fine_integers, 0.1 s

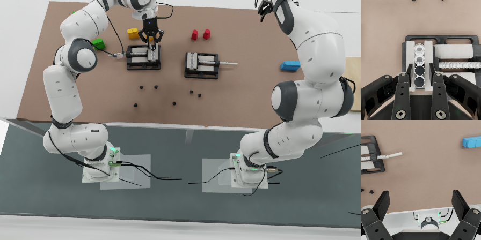R 527 -405 353, -8 -1 -100, -12 -99 2, 88. L 566 150 89, -47 -2 -88, -6 100 1, 31. Camera -206 -27 1177, 31 0 -95, 4 -100 1
52689,-40547,35292,31170,-1827,-1222,8764,56603,15002,8855,753,-26515,110,3056

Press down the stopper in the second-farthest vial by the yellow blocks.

52684,-40546,35294,31169,-1827,-1223,8762,56473,14864,8855,890,-26390,240,3004
